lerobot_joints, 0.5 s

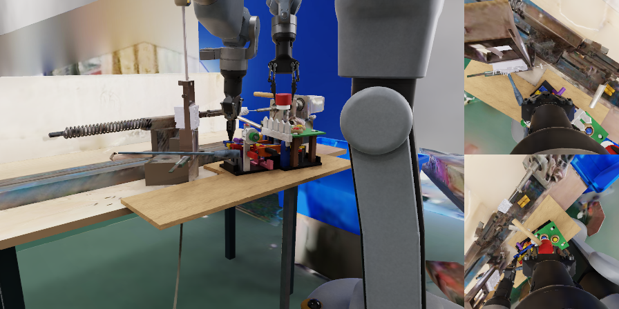R joints -107 -61 55 126 -118 17 27, 283 -115 202, -10 20 -98, -94 -33 3, 48. L joints -13 -56 68 -108 -155 2 -74, 380 45 104, 8 -6 -100, 16 -98 7, 0. Camera -71 926 307, 44 -86 -25, -89 -45 0
{"right_j1.pos": -107.1, "right_j2.pos": -61.1, "right_j3.pos": 54.9, "right_j4.pos": 126.0, "right_j5.pos": -118.2, "right_j6.pos": 16.6, "right_j7.pos": 27.2, "right_grip.pos": 46, "left_j1.pos": -13.0, "left_j2.pos": -55.8, "left_j3.pos": 67.6, "left_j4.pos": -107.7, "left_j5.pos": -155.4, "left_j6.pos": 2.3, "left_j7.pos": -73.8, "left_grip.pos": 0}

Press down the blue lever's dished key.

{"right_j1.pos": -106.8, "right_j2.pos": -60.8, "right_j3.pos": 55.0, "right_j4.pos": 126.0, "right_j5.pos": -118.1, "right_j6.pos": 16.6, "right_j7.pos": 27.5, "right_grip.pos": 3, "left_j1.pos": -13.7, "left_j2.pos": -55.5, "left_j3.pos": 67.0, "left_j4.pos": -108.4, "left_j5.pos": -155.8, "left_j6.pos": 2.2, "left_j7.pos": -74.2, "left_grip.pos": 0}
